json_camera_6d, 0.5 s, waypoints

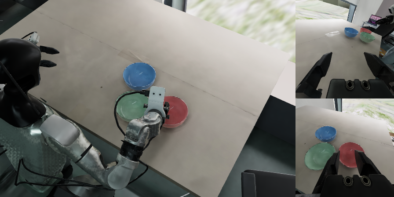R 42 18 1082, 21 -36 91, 97 15 -16, 36. L -366 -159 1256, 96 14 23, 8 65 -75, 82. Camera 1022, 0 -61 -80
{"right": {"position": [0.042, 0.018, 1.082], "rotation": [0.079, -0.923, -0.378, 0.975, 0.151, -0.164], "gripper": 0.036}, "left": {"position": [-0.366, -0.159, 1.256], "rotation": [0.257, -0.743, -0.618, 0.083, 0.654, -0.752], "gripper": 0.082}}

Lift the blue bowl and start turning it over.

{"right": {"position": [0.022, -0.076, 1.224], "rotation": [0.606, -0.765, -0.219, 0.746, 0.642, -0.178], "gripper": 0.036}, "left": {"position": [-0.366, -0.159, 1.256], "rotation": [0.257, -0.743, -0.618, 0.083, 0.654, -0.752], "gripper": 0.082}}
